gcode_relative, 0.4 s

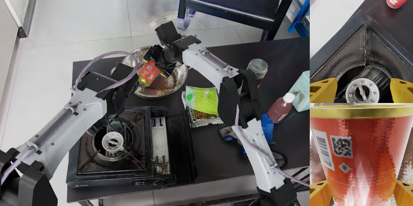R 578 -56 86, 49 32 -81, -47 -68 -56, 66. L 318 162 178, 37 31 -88, 62 -79 -2, 59. Camera -88 66 826, 55 -10 -83, -18 -98 0

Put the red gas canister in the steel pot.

T1 G91 G1 X-0.4 Y-0.1 Z0.5 A-0.1 B0.1 C-0.1 S80.7
T2 G91 G1 X0.1 Y0.9 Z0.0 A0.1 B0.0 C-0.1 S59.7
